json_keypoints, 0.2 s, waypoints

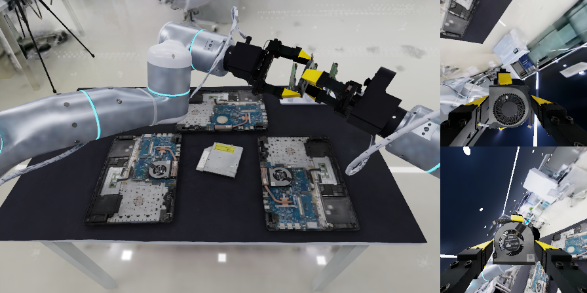R 573 -185 352, 66 75 11, 49 -32 -81, 70. L 595 -173 354, -54 -84 0, 68 -44 59, 69. Camera 110 11 679, 67 0 -74, -4 -100 -3
{"right": {"points": [494.0, -275.2, 339.0, 550.4, -171.2, 388.4, 594.9, -199.8, 315.0]}, "left": {"points": [660.2, -72.3, 354.6, 625.5, -192.7, 380.6, 564.9, -153.6, 328.1]}}

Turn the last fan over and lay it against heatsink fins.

{"right": {"points": [494.9, -274.5, 339.9, 561.1, -176.7, 373.0, 585.9, -192.7, 332.2]}, "left": {"points": [659.7, -72.4, 354.6, 629.9, -196.1, 385.2, 559.0, -150.1, 323.6]}}
